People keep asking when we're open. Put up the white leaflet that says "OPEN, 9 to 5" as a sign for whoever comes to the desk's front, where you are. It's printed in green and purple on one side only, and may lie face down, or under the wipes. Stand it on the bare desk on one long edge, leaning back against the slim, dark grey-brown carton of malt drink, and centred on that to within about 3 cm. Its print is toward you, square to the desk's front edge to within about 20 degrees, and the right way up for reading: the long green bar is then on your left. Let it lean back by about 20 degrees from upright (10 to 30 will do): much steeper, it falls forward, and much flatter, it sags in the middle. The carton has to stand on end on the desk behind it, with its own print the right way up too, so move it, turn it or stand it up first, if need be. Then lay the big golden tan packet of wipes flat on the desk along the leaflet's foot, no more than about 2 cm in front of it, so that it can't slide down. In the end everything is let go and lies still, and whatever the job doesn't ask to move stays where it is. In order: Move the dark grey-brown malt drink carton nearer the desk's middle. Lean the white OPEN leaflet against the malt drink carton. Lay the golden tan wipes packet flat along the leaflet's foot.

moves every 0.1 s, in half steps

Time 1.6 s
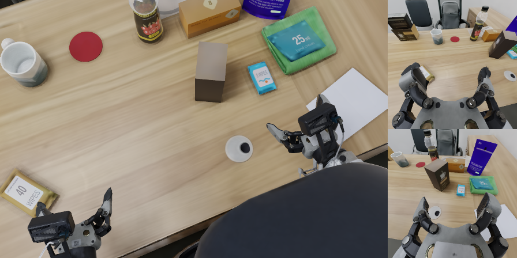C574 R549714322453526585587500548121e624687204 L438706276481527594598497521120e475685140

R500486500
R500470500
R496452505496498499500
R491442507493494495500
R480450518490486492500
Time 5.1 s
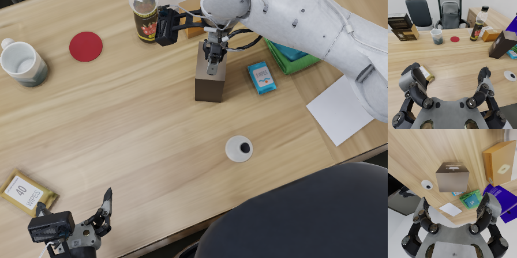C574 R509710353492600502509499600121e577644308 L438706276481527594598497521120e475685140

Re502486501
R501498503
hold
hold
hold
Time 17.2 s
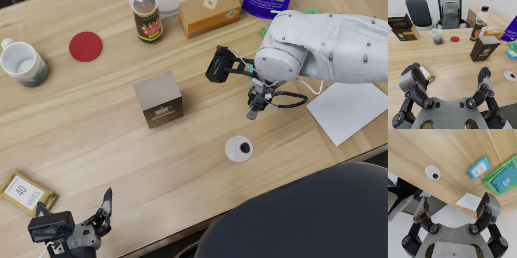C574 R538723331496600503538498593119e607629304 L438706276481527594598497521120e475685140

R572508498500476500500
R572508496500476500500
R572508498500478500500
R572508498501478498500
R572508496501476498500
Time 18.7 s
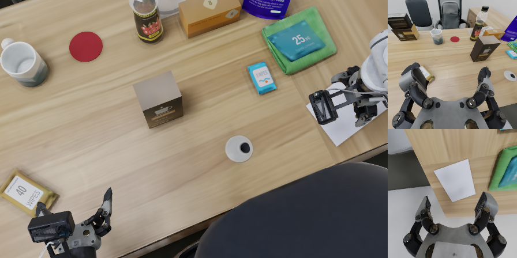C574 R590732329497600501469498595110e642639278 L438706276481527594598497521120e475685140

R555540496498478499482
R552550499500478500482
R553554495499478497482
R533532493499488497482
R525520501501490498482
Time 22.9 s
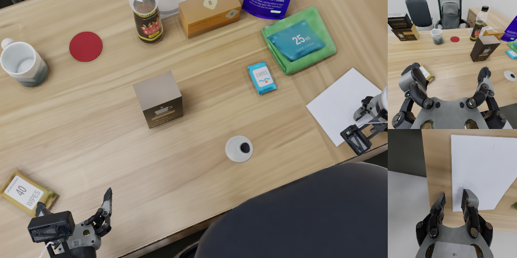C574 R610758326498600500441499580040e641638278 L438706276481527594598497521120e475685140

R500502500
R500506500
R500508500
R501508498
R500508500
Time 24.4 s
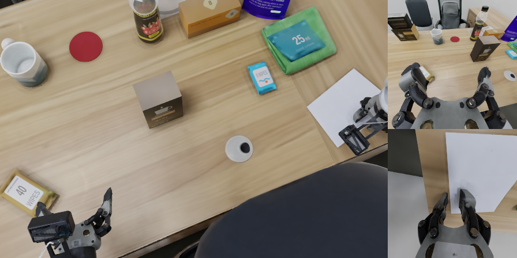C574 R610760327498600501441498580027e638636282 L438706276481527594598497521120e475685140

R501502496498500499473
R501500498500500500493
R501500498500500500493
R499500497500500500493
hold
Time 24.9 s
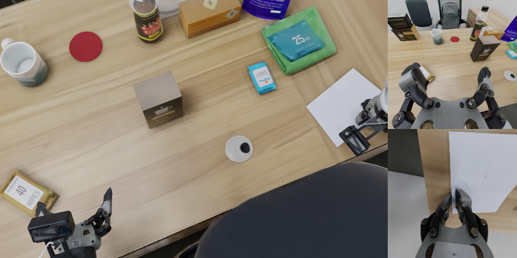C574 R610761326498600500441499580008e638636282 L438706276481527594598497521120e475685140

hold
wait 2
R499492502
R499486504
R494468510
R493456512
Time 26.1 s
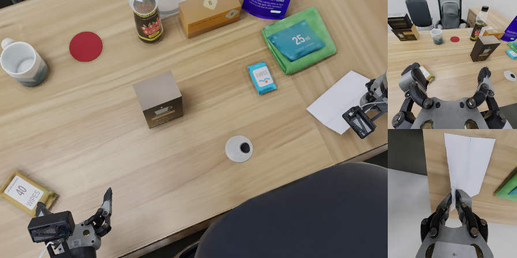C574 R605739332498600499441500581008e641631278 L438706276481527594598497521120e475685140

R465416551e460424536
R469416552503502499493e449412538
R473416554
R463424541503504497493
R452432529e447434520
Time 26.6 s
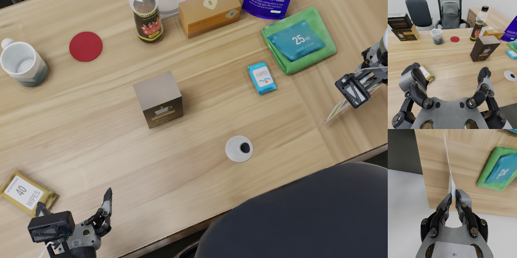C574 R596720342498600499444499583008e631614285 L438706276481527594598497521120e475685140

R441454507503504499493e443436519
R437470491
R452484486
R449492482501502498493e444454513
R441498475e430450514
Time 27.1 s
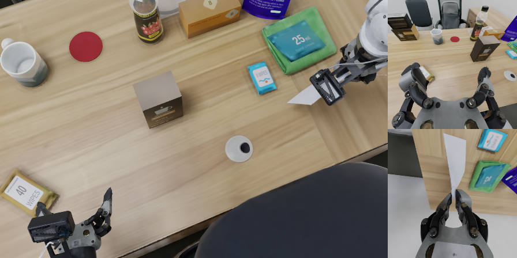C574 R581714339497600500447498585008e618602288 L438706276481527594598497521120e475685140

R440500466500500496493
R463500479
R457500479500500500493
R443502476e446474507
R429502466500502500493e435472507
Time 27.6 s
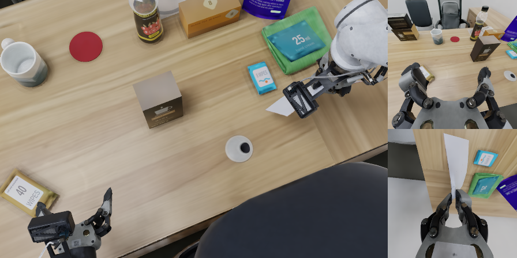C574 R568715332498600500449499586008e606596290 L438706276481527594598497521120e475685140

R457500479
R457500477
R444500474503502499493
R429502466
R455502478
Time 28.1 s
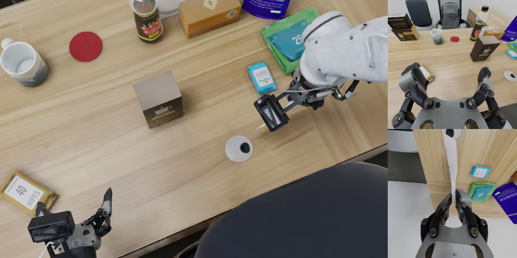C574 R555715326498600500450499587008e595592291 L438706276481527594598497521120e475685140

R455502478500500500493
R444502474500504500493
R429500466
R455500478
R455502478500500500493
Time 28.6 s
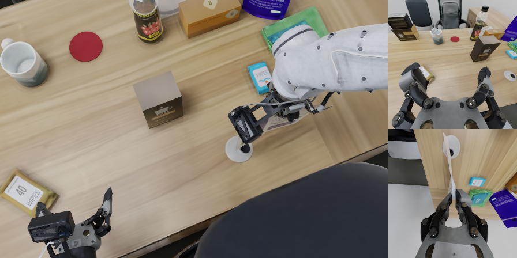C574 R543715319498600500452499588008e586591292 L438706276481527594598497521120e475685140

R444502472500504500493
R429500466
R452500479e476508506
R452502481502500501493e478510507
R441502475502504501493
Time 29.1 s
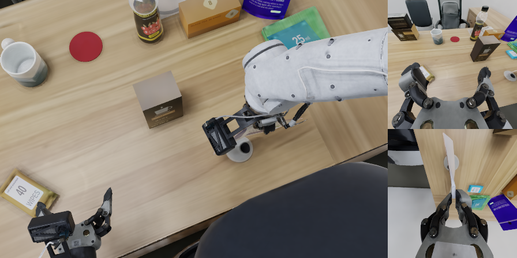C574 R530715313498600500455499589008e577592292 L438706276481527594598497521120e475685140

R429500466
R452500479
R452504479500502500493
R441506475
R429506468500502500493e459522506
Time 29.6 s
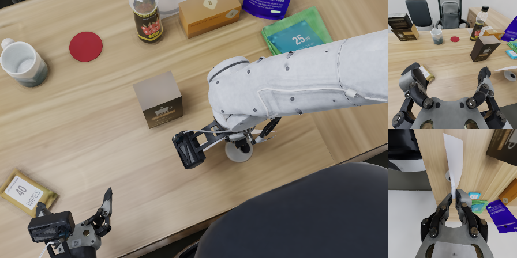C574 R516716306499600500457499590008e566594291 L438706276481527594598497521120e475685140

R430508471502502501493e460526508
R432510470499502502493
R442510473499502502493
R461508485
R470508488
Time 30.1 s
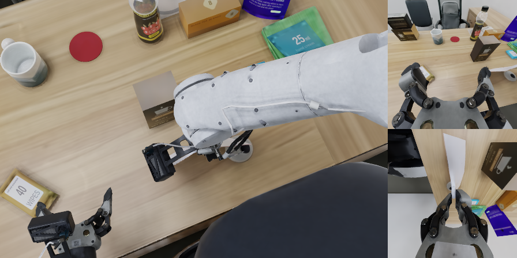C574 R503718300498600500459499591008e558599292 L438706276481527594598497521120e475685140

R472506489
R472506489500502500493
R478506491
R481504493
R485502494
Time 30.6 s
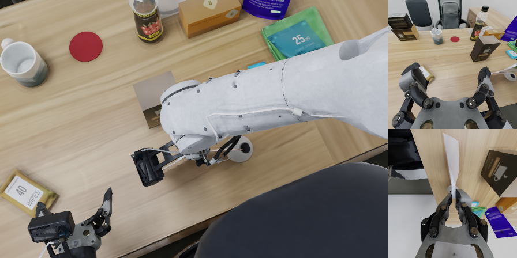C574 R498719298499600500460499592008e554601291 L438706276481527594598497521120e475685140

R484502496e495512507
R482504495e495514507
R481504493
R487502495
R494502498
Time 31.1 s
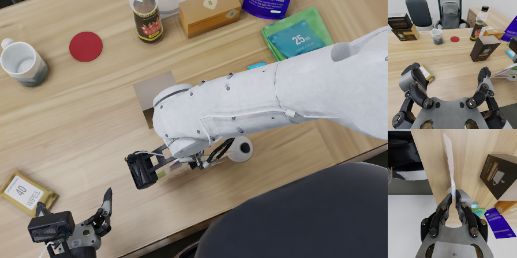C574 R496720297499600500460499592008e552603292 L438706276481527594598497521120e475685140

hold
hold
hold
hold
hold
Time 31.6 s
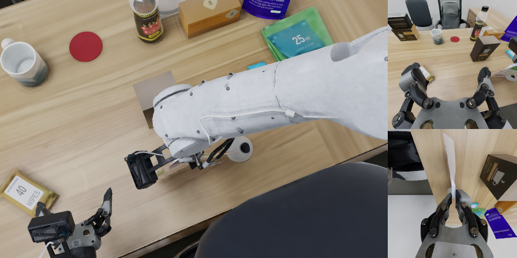C574 R496720297499600500460499592008e552603292 L438706276481527594598497521120e475685140

hold
hold
hold
hold
hold
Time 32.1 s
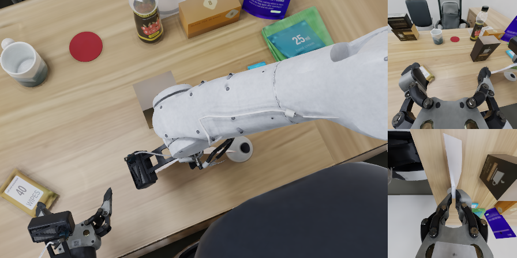C574 R495720297498600500460499592008e552603292 L438706276481527594598497521120e475685140

hold
hold
hold
hold
hold
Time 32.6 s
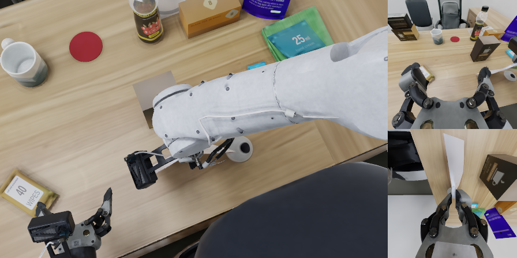C574 R495720297498600500460499592008e552603292 L438706276481527594598497521120e475685140

hold
hold
hold
hold
hold
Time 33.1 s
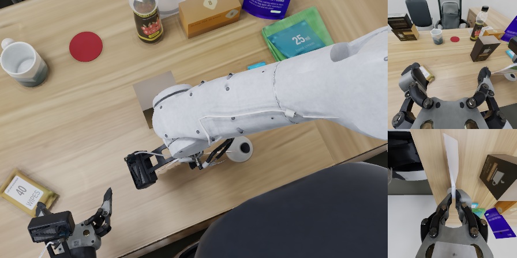C574 R495720297498600500460499592008e552603292 L438706276481527594598497521120e475685140

hold
hold
hold
hold
hold
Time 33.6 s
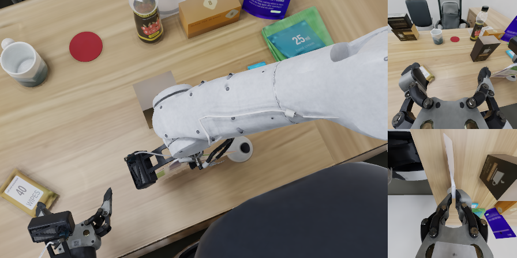C574 R495720297498600500460499592008e552603292 L438706276481527594598497521120e475685140

hold
hold
hold
hold
hold
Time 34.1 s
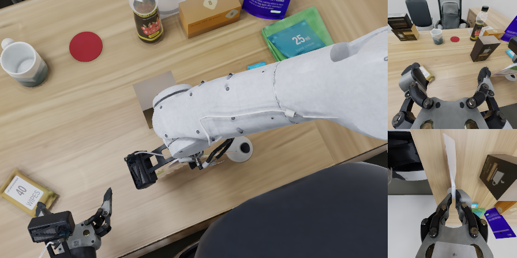C574 R495720297498600500460499592008e552603292 L438706276481527594598497521120e475685140

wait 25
R496504505500502500493
R495510509
R492520521
R490528531
R485526539504500501493
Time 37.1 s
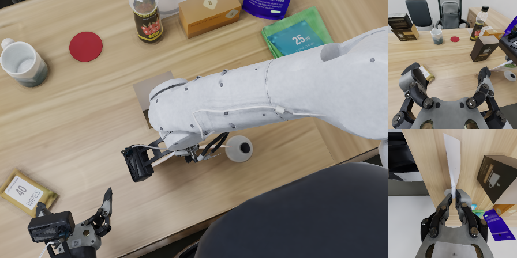C574 R493723301498600500460499592008e550607293 L438706276481527594598497521120e475685140

R483522545506500502493
R483516545513500505493
R485512545522502509493e500512506
R487510540528500511493e502506505
R486508535529500513493
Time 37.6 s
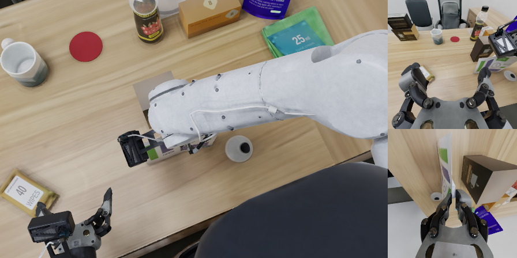C574 R488727314490598519462478590008e549610294 L438706276481527594598497521120e475685140

R486506531529500513493
R491504529526498510493
R494504521519498505493
R497502518516500504493e500510504
R496502516513500505493e503512508
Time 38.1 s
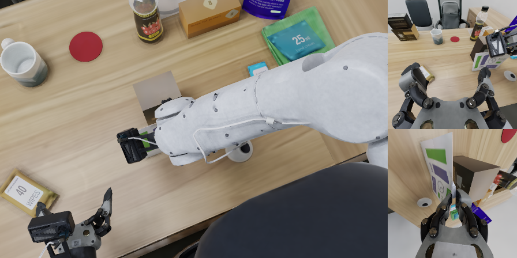C574 R485727321482591539464458583008e547611293 L438706276481527594598497521120e475685140

R498504512511500504493
R498504512511500504493
R499504508509500504493
R500504506507500503493
R498502510509500504493
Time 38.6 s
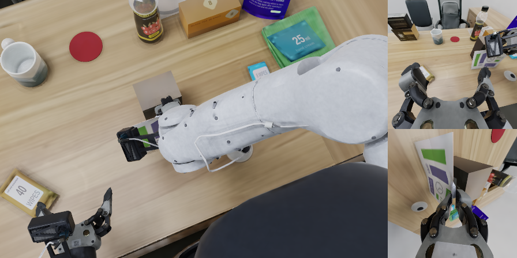C574 R483727324479586547467448579008e546612293 L438706276481527594598497521120e475685140

R500502506e503510508
R502504501e507508509
R503504497
hold
hold
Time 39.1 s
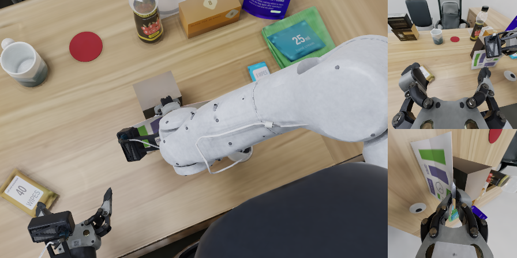C574 R483727324478585548467447578008e547613294 L438706276481527594598497521120e475685140

hold
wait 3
R500496500
R500492500
R499490502
R499488502
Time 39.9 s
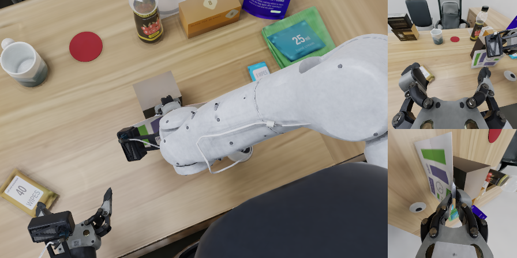C574 R483726324478585548467447578008e547613294 L438706276481527594598497521120e475685140

R500492500
hold
hold
hold
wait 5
R500500500500500500514
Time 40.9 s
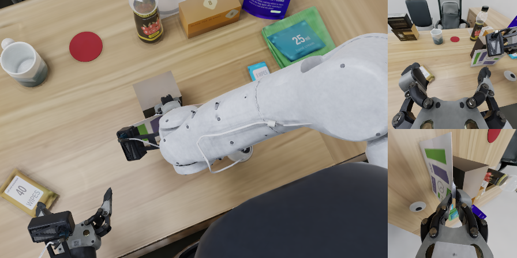C574 R483726324478585548467447578009e547612294 L438706276481527594598497521120e475685140

R500500500500500500513
R500500500500500500510
hold
hold
hold
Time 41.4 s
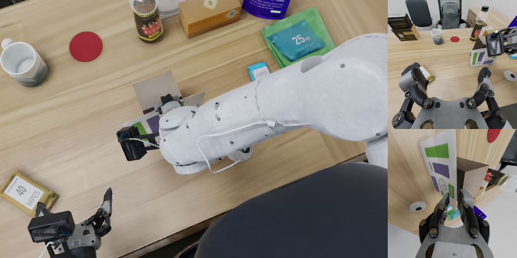C574 R483726324478585548467447578019e547612294 L438706276481527594598497521120e475685140

hold
hold
hold
hold
hold
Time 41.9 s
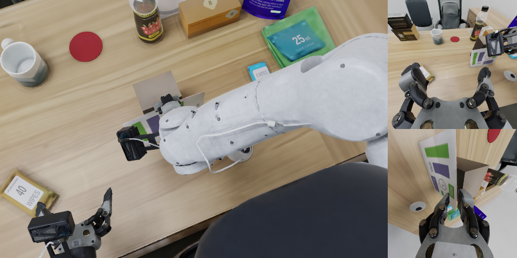C574 R483726324478585548467447578019e547612294 L438706276481527594598497521120e475685140

hold
hold
hold
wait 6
R503496497 L497502501498504499500
R505490491 L496506500494510498500
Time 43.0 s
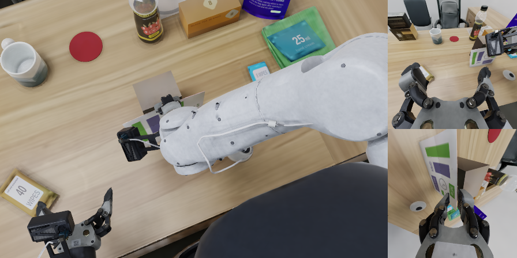C574 R484726324478585548467447578019e547612294 L439706277482527595598496520120e475685140

R507480481 L487510501490518498500
R511472472 L480514503486526499500
R519470456 L475516503483530500500
R526472444 L473516503482530502500
R518484460e518488503 L478508502490518503500
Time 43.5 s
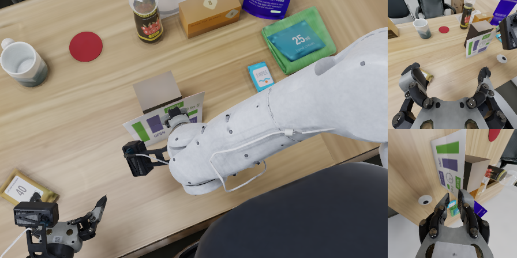C574 R488719314478585548467447578019e551605292 L436710277506540591600495496120e458686142

R531486471496502499500e530490512 L480508503490516503500
R551484473494506498500 L486514503487522501500
R547486473494504498500 L480510503490520505500
R552484488494506498500 L481508504490518505500
R563482499493508497500 L484512502489518502500
